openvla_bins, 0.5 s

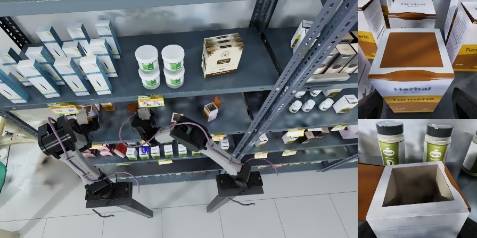R -190 -43 1084, -16 -71 69, 98 -20 3, 56. L -497 -7 1073, -11 -58 81, 99 -14 3, 67. Camera 974, -2 -51 -86

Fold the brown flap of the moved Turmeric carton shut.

89 144 122 123 105 86 144 141 157 91 123 139 145 173
